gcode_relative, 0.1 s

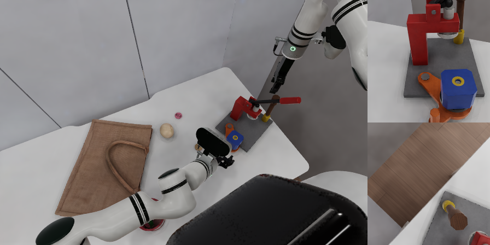R 383 -428 226, -1 0 -100, -70 72 0, 44. L 286 -177 104, 26 -65 -71, -92 -38 0, 58. Camera 103 65 776, 45 -23 -86, -46 -89 0

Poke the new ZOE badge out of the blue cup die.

T1 G91 G1 X-4.2 Y-4.3 Z-7.3 A-0.4 B0.5 C-0.2 S44.3
T2 G91 G1 X2.5 Y-7.4 Z0.1 A0.0 B0.0 C0.0 S59.4
